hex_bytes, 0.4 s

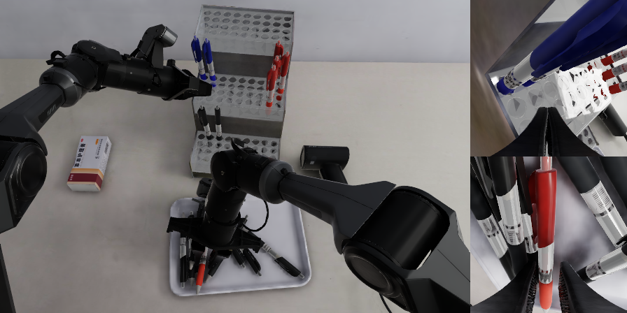R -67 692 206, -31 90 -32, 95 27 -15, 18. L -69 554 496, 79 55 27, 59 -58 -55, 0. Camera 718, -1 85 52, 100 2 0

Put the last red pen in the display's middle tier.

7FE7F98028087F97E9FFF8007FE7FE800800800FFF
